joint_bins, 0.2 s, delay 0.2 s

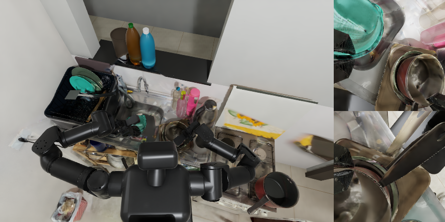R joints -29 -56 51 -130 34 22 87, 334 -172 105, 4 11 -99, 78 62 10, 6. L joints 93 110 89 -134 74 56 -5, 376 133 180, 25 -44 -86, -93 -37 -8, 7. Camera -113 -28 1323, 49 -2 -87, -1 -100 2

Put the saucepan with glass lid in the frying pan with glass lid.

128 128 129 129 128 128 127 0 128 128 128 128 128 128 128 0
